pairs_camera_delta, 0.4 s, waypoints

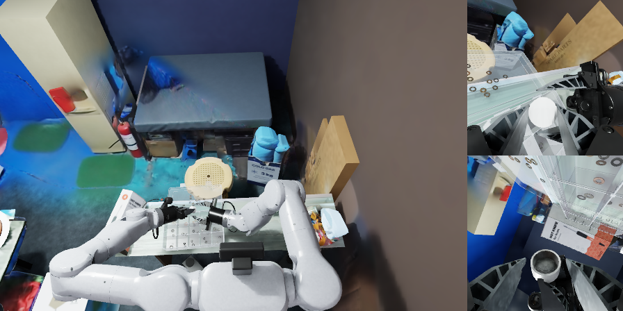R -178 245 1240, -94 -14 30, -21 96 -19, 45. L -189 246 1235, 72 -6 69, 69 1 -72, 30. Camera 1284, -2 -57 -82

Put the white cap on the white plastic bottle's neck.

R: position x=+38 y=-3 z=-29 rotation rx=+0.1 ry=+2.8 rz=-1.1 grip=+37 | L: rotation rx=+0.0 ry=+0.1 rz=+0.0 grip=-30
